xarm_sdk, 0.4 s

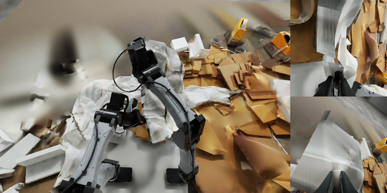R 492 22 410, 93 -20 -30, -1 -85 53, 9. L 208 36 243, 21 -72 -66, 2 -67 74, 9. Camera -93 41 916, 55 -1 -83, 2 -100 2
right.set_servo_cartesian([491.7, 21.7, 409.7, 119.7, -52.2, 53.5])
right.set_gripper_position(75)
left.set_servo_cartesian([208.3, 35.7, 243.3, 131.4, -7.1, 9.9])
left.set_gripper_position(74)

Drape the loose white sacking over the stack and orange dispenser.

right.set_servo_cartesian([500.8, 32.8, 384.8, 119.2, -47.8, 53.6])
right.set_gripper_position(0)
left.set_servo_cartesian([202.8, 39.8, 235.0, 130.3, -6.3, 7.9])
left.set_gripper_position(0)
